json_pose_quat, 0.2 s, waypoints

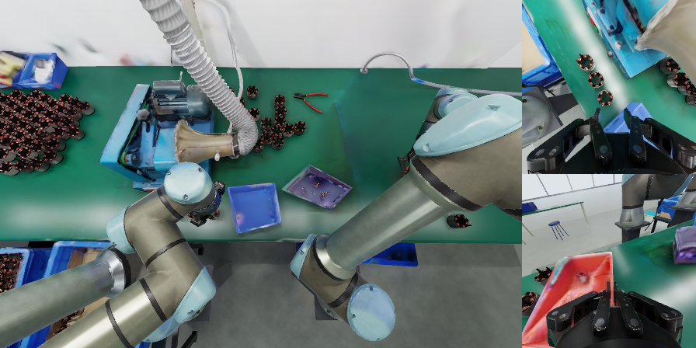R 366 -542 53, -73 19 -65, 36 92 -15, 6. L 265 157 123, 4 6 -100, 87 -49 0, 50. Camera 150 6 788, 32 0 -95, 0 -100 0
{"right": {"position": [0.366, -0.542, 0.053], "rotation": [0.415, -0.200, -0.887, -0.011], "gripper": 0.006}, "left": {"position": [0.265, 0.157, 0.123], "rotation": [0.016, -0.862, -0.505, -0.031], "gripper": 0.050}}

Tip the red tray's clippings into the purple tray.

{"right": {"position": [0.366, -0.542, 0.052], "gripper": 0.005}, "left": {"rotation": [0.015, -0.863, -0.504, -0.031]}}
